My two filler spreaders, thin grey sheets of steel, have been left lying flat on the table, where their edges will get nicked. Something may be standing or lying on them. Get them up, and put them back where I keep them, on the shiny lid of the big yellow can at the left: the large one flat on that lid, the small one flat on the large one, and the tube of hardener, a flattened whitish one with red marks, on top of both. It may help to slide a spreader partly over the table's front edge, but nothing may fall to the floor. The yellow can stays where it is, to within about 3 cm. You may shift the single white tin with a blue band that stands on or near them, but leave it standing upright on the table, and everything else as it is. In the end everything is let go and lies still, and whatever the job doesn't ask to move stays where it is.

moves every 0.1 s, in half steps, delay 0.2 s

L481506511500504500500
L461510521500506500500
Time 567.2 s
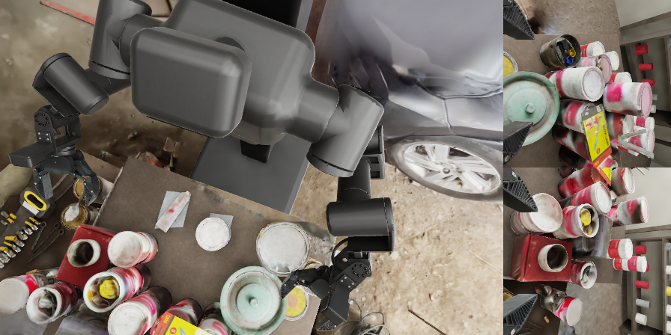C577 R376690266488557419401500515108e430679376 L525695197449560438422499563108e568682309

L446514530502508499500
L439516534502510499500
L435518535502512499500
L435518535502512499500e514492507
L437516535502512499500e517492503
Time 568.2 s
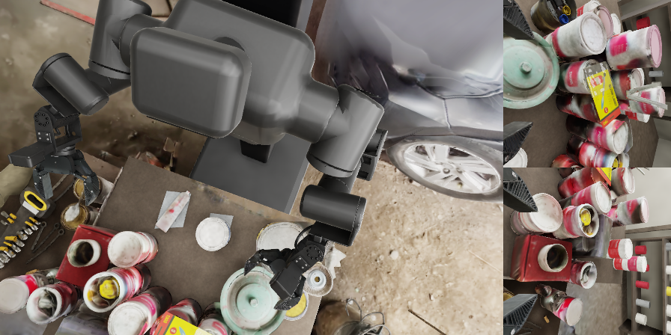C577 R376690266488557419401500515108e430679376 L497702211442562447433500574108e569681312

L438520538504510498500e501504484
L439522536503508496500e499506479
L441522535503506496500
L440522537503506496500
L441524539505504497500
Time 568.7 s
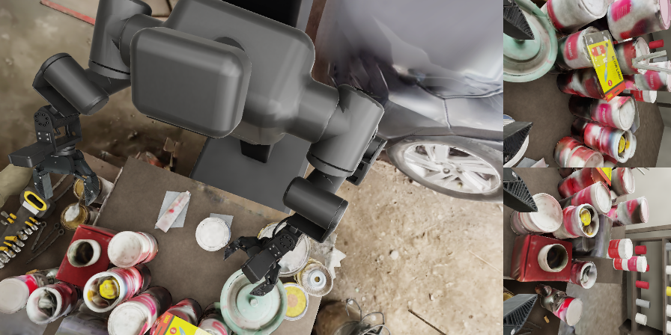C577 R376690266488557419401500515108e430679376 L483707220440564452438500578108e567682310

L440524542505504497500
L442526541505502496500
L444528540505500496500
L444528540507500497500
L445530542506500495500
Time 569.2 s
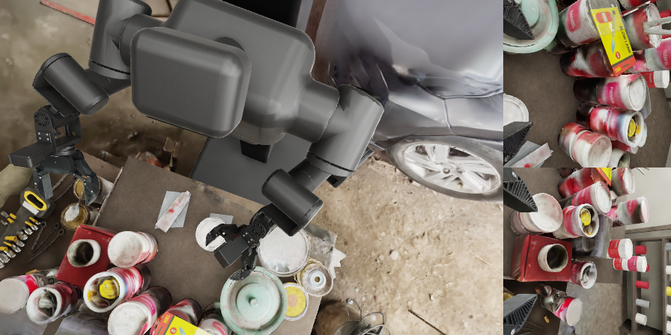C577 R376690266488557419401500515108e430679376 L470713228442568455439500579108e561684309

L446530541506498495500
L448532545508496494500
L452534543507494492500
L450534544507494492500e453500513
L451536546508494494500e467504496
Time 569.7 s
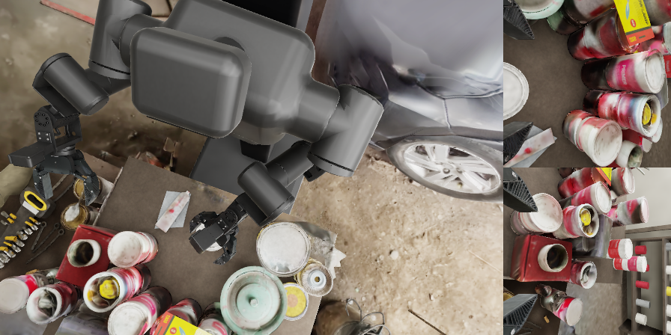C577 R376690266488557419401500515108e430679376 L458722238448574457436499577108e549686312

L455536541507492492500
L459536535507492492500
L456534534507492492500
L458536533507492492500
L455538537507492492500
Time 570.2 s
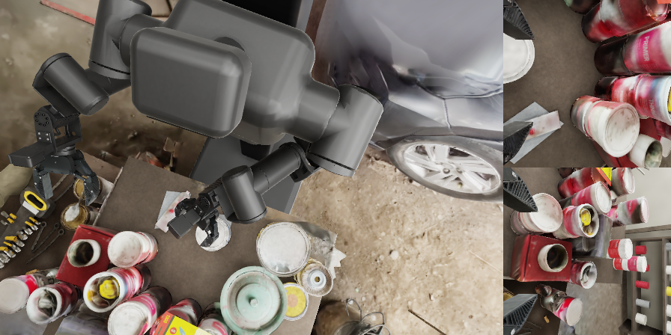C577 R376690266488557419401500515108e430679376 L447731250456580460431499572108e541687309

L456538539506492490500
L455538541506494490500
L457540536507492492500
L458542533507492492500
L475526518503496496500
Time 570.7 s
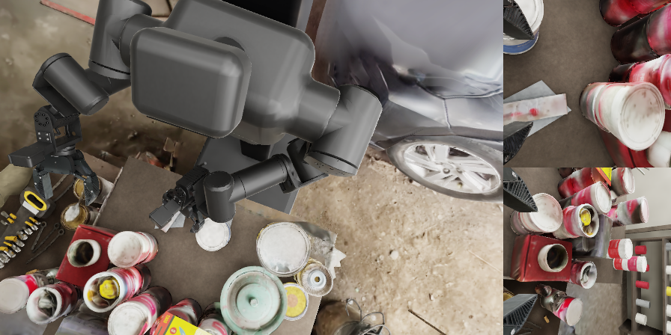C577 R376690266488557419401500515108e430679376 L437741260466586462425499566108e536688300

L480526509501498497500
L483534510504494498500e486498471
L484534512503494496500
L490522507
L491518504502498499500
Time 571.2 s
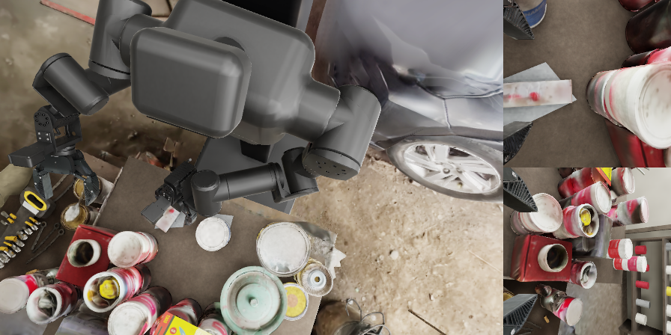C577 R376690266488557419401500515108e430679376 L430749264470589464421498561108e531688292

L491516504
L493516503502498499500
L493512503502498499500
L494508501
L494508501500498500500
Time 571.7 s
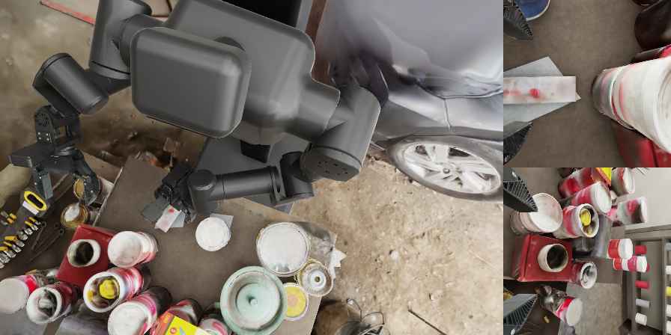C577 R376690266488557419401500515108e430679376 L429754266472590465420498560108e529688288

L493510503e495498480
L493510503501498502500e494498478
L499508498
L501504497
hold
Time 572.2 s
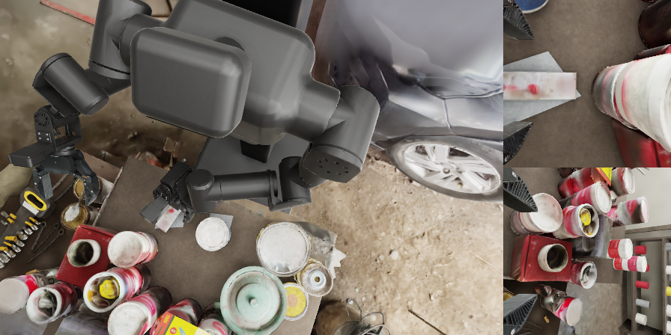C577 R376690266488557419401500515108e430679376 L427756266472590465419497558108e528687285

hold
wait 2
L496502506500498500481
L490504511500494500481
L489512514500496500469
L491518509499498498478
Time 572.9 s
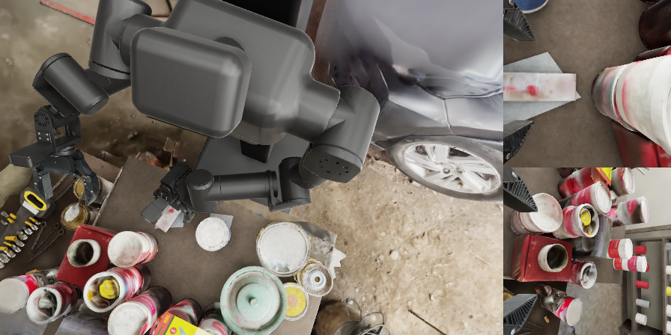C577 R376690266488557419401500515108e430679376 L427757267473590465417497556096e527687284

L495524503499500498480
L498522496497502499488
L500512500500500500467
L500504500500500500471
L498500501500500500480
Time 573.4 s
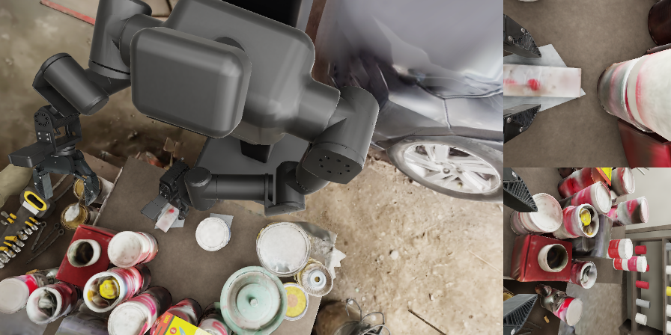C577 R376690266488557419401500515108e430679376 L426762268474590465417498556066e525686282

L498500501500500500493
hold
hold
hold
L500500500500500500482
hold
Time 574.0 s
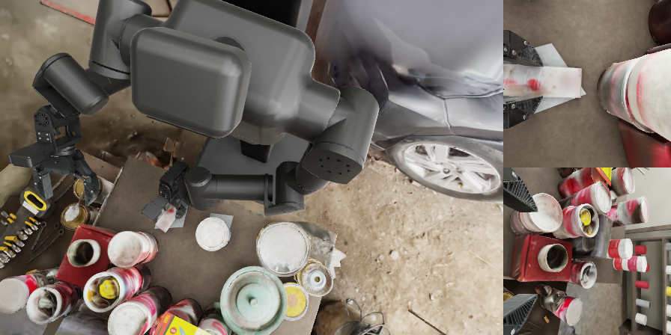C577 R376690266488557419401500515108e430679376 L425762268474590465417498556045e525686281

hold
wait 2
L500488500
L500476500
L497446499
L499426498
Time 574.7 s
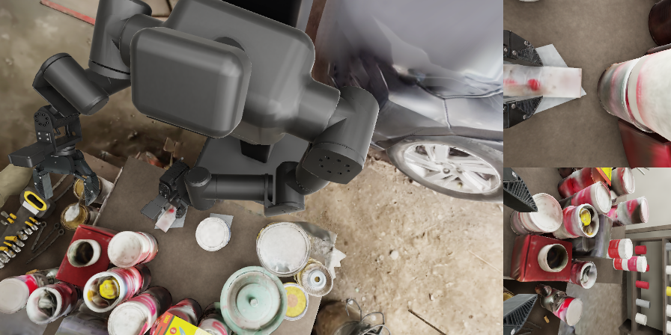C577 R376690266488557419401500515108e430679376 L426760268474590465417498556045e525686281

L495448498
L496482497
hold
hold
hold
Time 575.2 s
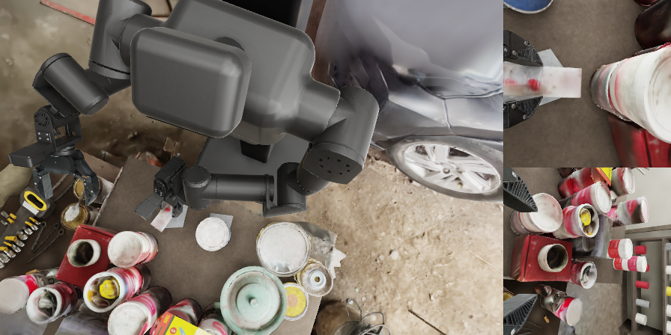C577 R376690266488557419401500515108e430679376 L426751268474590465417498556045e527686279

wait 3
L511476486498510501490
L525452473496520502490
L517460470497514504490
L516458473497514504490
L521448474497520504490
Re488492512 L520448464495518503490
Re485490516 L521448466495518503490
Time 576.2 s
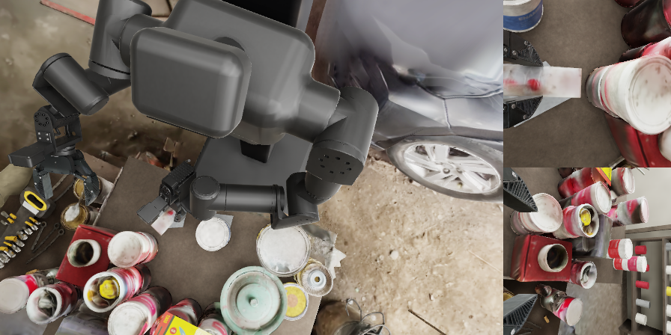C577 R376690266488557419401500515108e430679376 L431742264468589468426497567045e533685272

R494502505 L524444466495522504490
L521450466495518504490e530474442
L523452465495520504490e530470437
L528448465495524503490
L518466472496514502490
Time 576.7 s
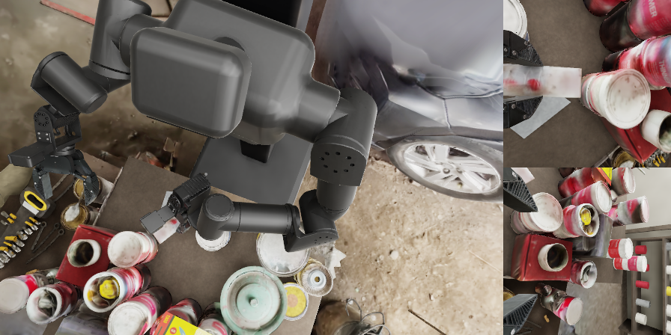C577 R376690266488557419401500515108e429678378 L437730257461588472439498579045e541681260

Re485488514 L518468472497514504490
Re484488517 L532464474499522503490
R509518505 L542456453495522503490
R529536500502502499500 L542456453495522503490
R542554500505502496500 L545462454496522502490
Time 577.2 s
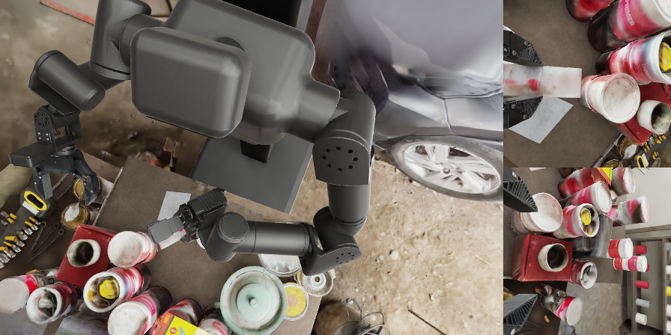C577 R376690266487557419401498515108e429676381 L446719249454586479457499590045e551672248

R546556498e519478535 L546464452496522502490
R547560500505500497500e514474540 L548468453498522501490
R549564505507500497500 L548470453498522501490
R549560501505502497500 L550472452496522502490
R548562504505502496500 L553474453496522502490e563432479
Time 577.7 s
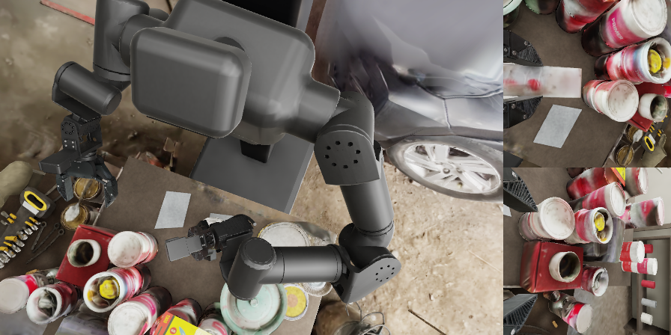C577 R384702266486560421401498516108e434673387 L457712240450586488475499597045e563661240

R549560501e500476529 L554478455498522501490e567426482
R546560503503502496500e491476527 L555482454497520499490
R545562507505502497500 L555484458497520499490
R549560505505502496500 L554484461498522501490
R546560503505504496500 L554484461500522500490
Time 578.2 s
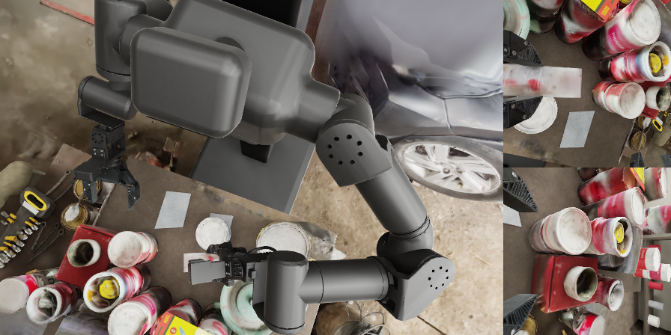C577 R394716266485562423402497517108e437669391 L470707229448585498495500600045e578646237

R546560503505504496500e488492508 L557486462499522498490
R546558503505504496500e481492507 L556488460499520498490
R543560506505502497500 L558490459500520500490
R545560505 L557488457500520500490
R542558504503504496500 L560490458500520500490
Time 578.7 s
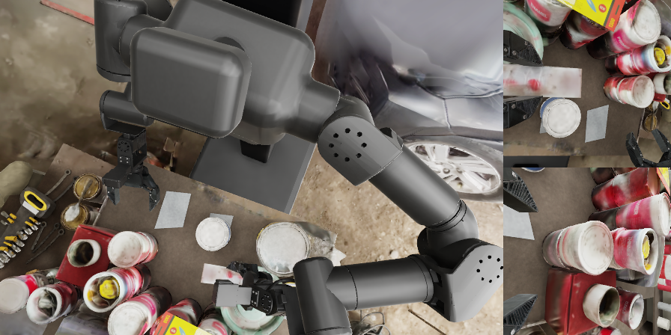C577 R405732266484565426402497519108e437668392 L485702218448585509518500598045e592631241

R542560504505506496500e491504495 L557488457500520500490
R541558503505506496500e485506492 L559490456499520498490
R540558505 L556488455499522498490
R537556504 L555488458500520500490
R522538505503504496500 L535494472500510500490
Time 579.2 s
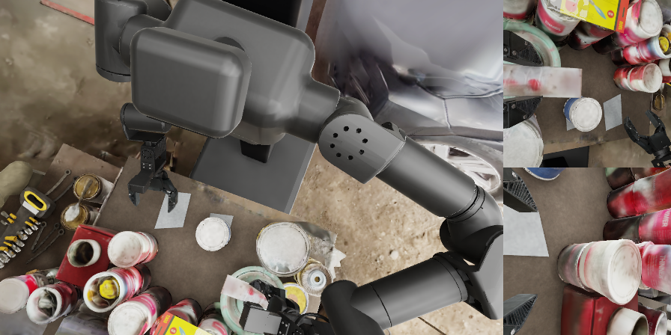C577 R416746266484567428402497519108e437670391 L500699209452585520538500593045e597625245

R516532506503506496500e483506493 L531496476500508500490
R513530505504506498500e479506492 L531494481502514499490
R520534508 L533494476500512500490
R512526506 L520494482500508500490
R508522507501506497500 L515496486500506500490
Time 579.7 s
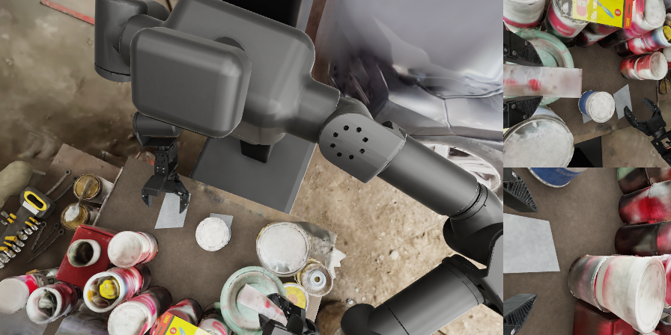C577 R422754266484569429402497519108e437672388 L509697202454585525548500588045e598624246

R505520506502506499500 L512496488500506500490
R505518506502506499500e478502495 L511496490500506500490
R501514506501506497500e471502496 L507496492
R499514507 L506498493500504500490
R499514507 L506498493
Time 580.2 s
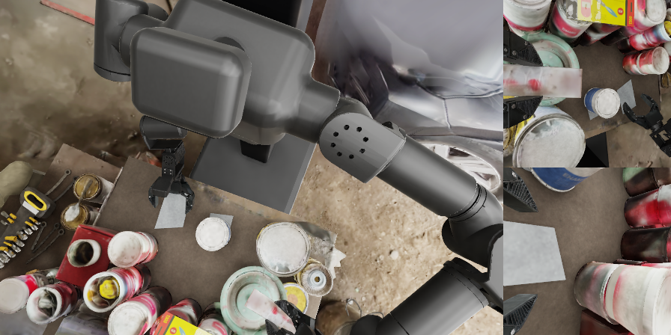C577 R425758266483569429402497520108e436673387 L512696200455585527552500586045e597624245

R499514507504506498500 L506496493500504500490
R499512507504506498500 L508496494
R497508508501506497500e484500499 L503498496
R494506510501506497500e483498501
R491506509
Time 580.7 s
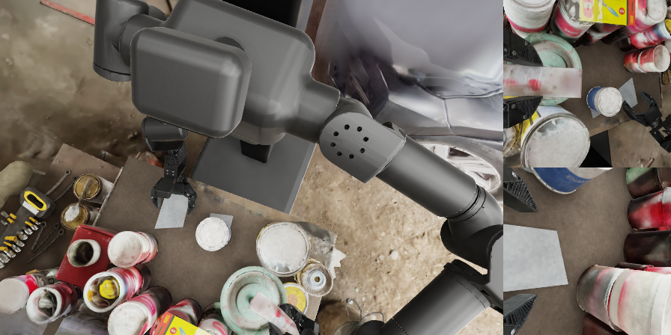C577 R426760266483569430402497520108e435673386 L514696198456585528553500585045e597625245

R493506508
R493506508
R493504508
R494502505
R495502504
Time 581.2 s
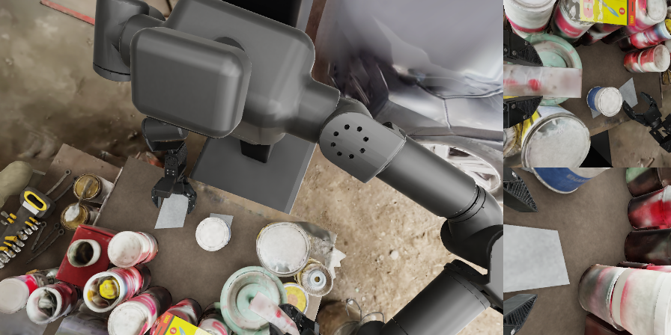C577 R426761266483569430402498521108e434673386 L514696198456585528553500585045e597625245

R497502504
hold
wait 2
R498504496
R497508493
R497508488
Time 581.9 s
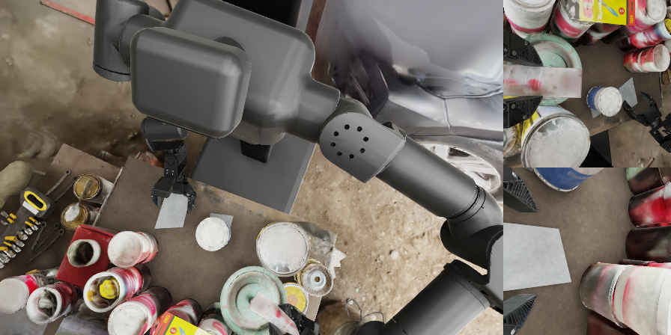C577 R426761267483570431403498522108e433673386 L514696198456585528554500584045e597625245

R501504488
R504504489
R504508489e486506489
R504508489e483506488
R500508491
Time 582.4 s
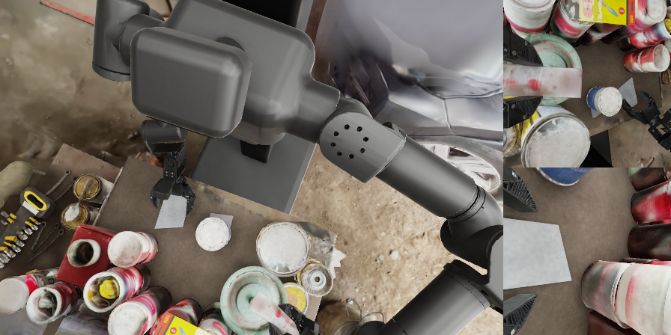C577 R425763265482570431403498523108e433675384 L514696198456585528554500584045e597625245

R503510492
R504510494
R506506493
R506502495
R506502495
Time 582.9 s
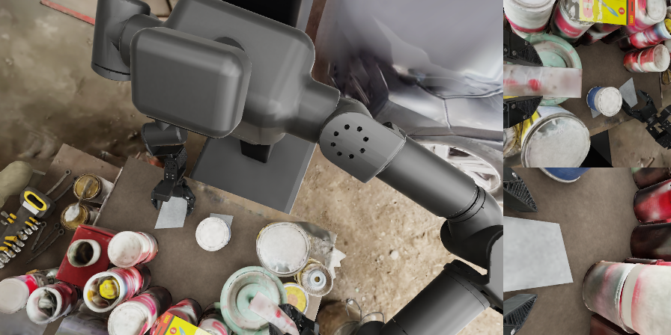C577 R424766265482570431403497523108e431675382 L514696198456585528554500584045e597625245

R505504496e488502494
R505504496e486502493
R503504496
R505504496
R504504498
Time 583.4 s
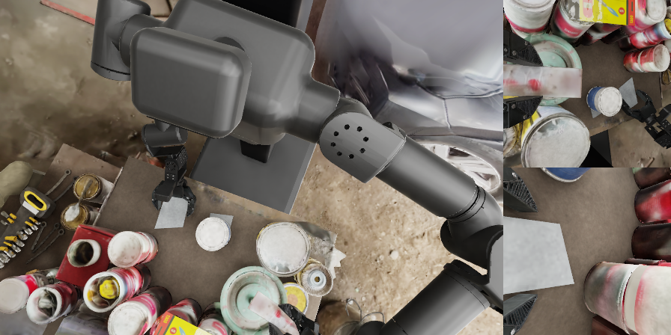C577 R424767264482570431403498522108e429676381 L514696198456585528554500584045e597625245

R500500500
hold
hold
hold
R501498502500500500494
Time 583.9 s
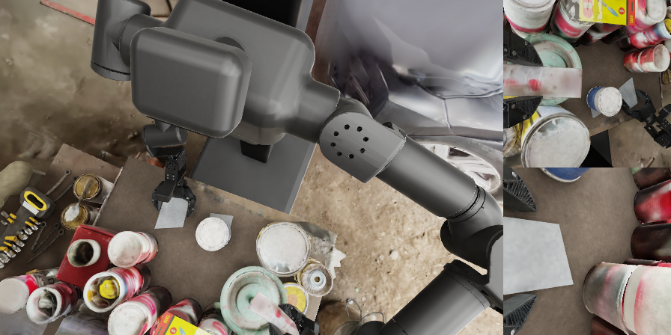C577 R424767264482570430403498522108e429676381 L514696198456585528554500584045e597625245

R503496505500500500494
R503494507500500500487
R502494508500500500489
R501498506500500500477
R500502504500500500481
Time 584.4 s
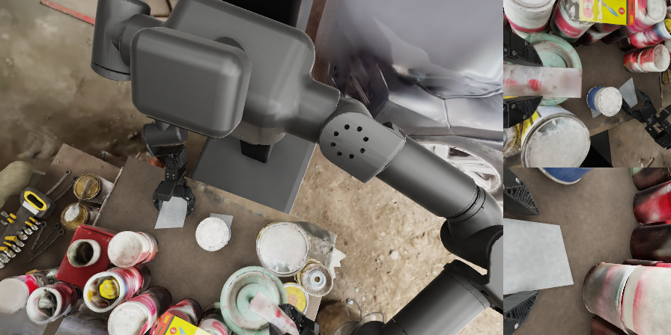C577 R425766265482569430403498522098e429675382 L514696198456585528554500584045e597625245

R500504504500500500484
R500504504500500500484
R502504504503500501484
R502498504
R501492502
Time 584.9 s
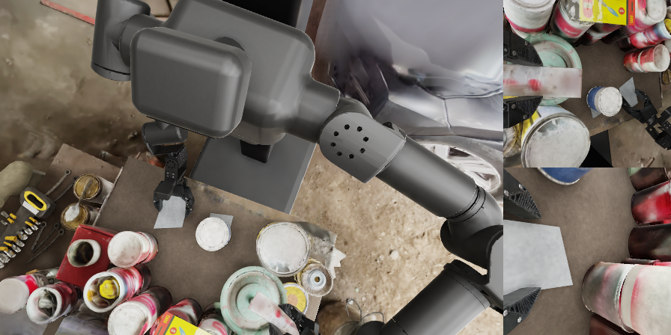C577 R425765265482569430403498523095e429675383 L514696198456585528554500584045e597625245

R501458502
R499424498
R498440492
R497476495
R497496499
